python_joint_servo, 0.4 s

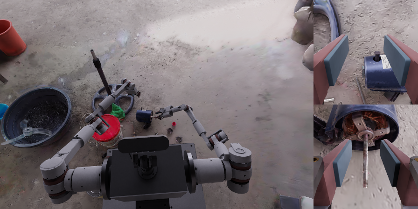R joints 135 -83 -125 -38 72 58 -80, 597 -50 105, 20 66 -72, 97 -23 6, 35. L joints -141 -98 143 -41 -33 67 -25, 736 114 223, 24 -15 -96, -25 -96 9, 42. Camera -132 -42 1502, 51 -1 -86, -6 -100 -2
right.servo_j([2.358, -1.456, -2.181, -0.657, 1.265, 1.013, -1.399])
right.gripper.move(0.035)
left.servo_j([-2.460, -1.716, 2.492, -0.712, -0.568, 1.163, -0.440])
left.gripper.move(0.042)

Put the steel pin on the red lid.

right.servo_j([2.359, -1.448, -2.181, -0.670, 1.263, 1.024, -1.392])
right.gripper.move(0.036)
left.servo_j([-2.498, -1.719, 2.476, -0.679, -0.591, 1.170, -0.411])
left.gripper.move(0.044)
